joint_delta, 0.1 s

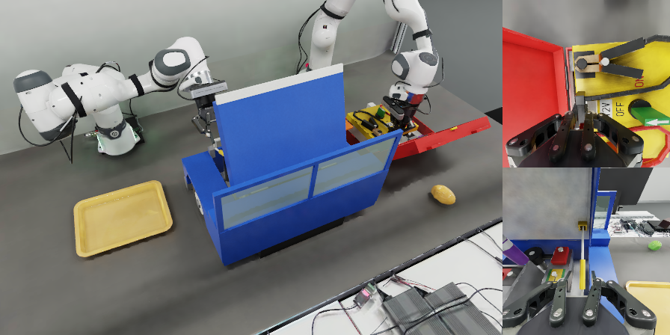R joints -43 76 108 -141 -116 81 96, 475 -193 306, 75 0 -66, 1 -100 0, 42. L joints 53 21 -45 -129 21 140 84, 531 592 103, -2 -4 -100, -100 2 2, 16. Camera 1335 -459 1077, -64 29 -71, 41 91 0

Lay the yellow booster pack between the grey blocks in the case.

R500500500500500500500501 L479491516495524509459485
